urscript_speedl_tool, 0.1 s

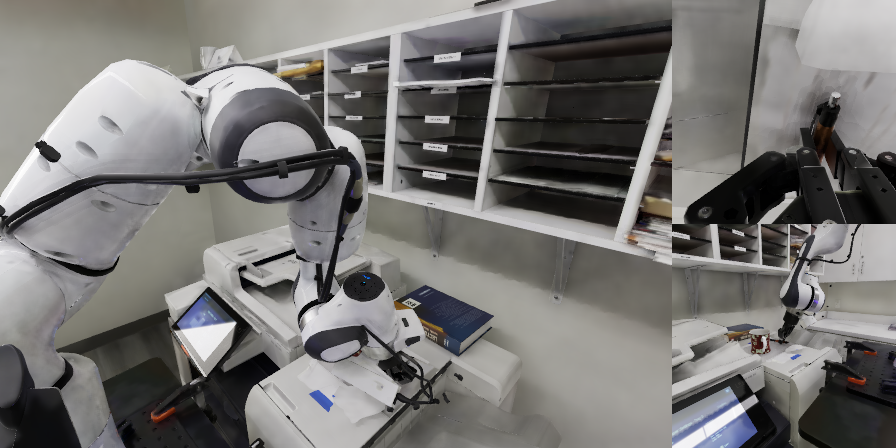R 126 599 603, 24 92 32, -80 0 60, 15. Camera 616, 0 33 94, 100 1 0

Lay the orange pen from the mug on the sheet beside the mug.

speedl(in_tool([-0.004, 0.003, 0.000, 0.00, 0.00, 0.00]), a=5)
rq_move(254)
